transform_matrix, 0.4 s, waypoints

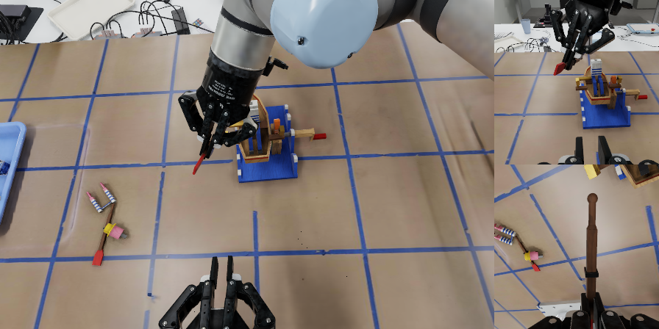R 456 70 262, -38 38 -84, -40 -89 -23, 8. L 262 38 283, 86 1 -51, 1 -100 0, 18. Camera 226 -16 698, 41 4 -91, -2 -100 -5
right matrix: 0.838 -0.396 -0.376 0.456 -0.250 -0.890 0.381 0.070 -0.486 -0.225 -0.844 0.262; gripper: 0.008
left matrix: 0.508 0.009 0.861 0.262 0.006 -1.000 0.007 0.038 0.861 0.001 -0.508 0.283; gripper: 0.018

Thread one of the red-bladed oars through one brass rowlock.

right matrix: 0.528 -0.813 -0.245 0.502 -0.802 -0.573 0.170 0.135 -0.279 0.107 -0.954 0.214; gripper: 0.000
left matrix: 0.500 0.006 0.866 0.259 0.001 -1.000 0.007 0.038 0.866 -0.002 -0.500 0.283
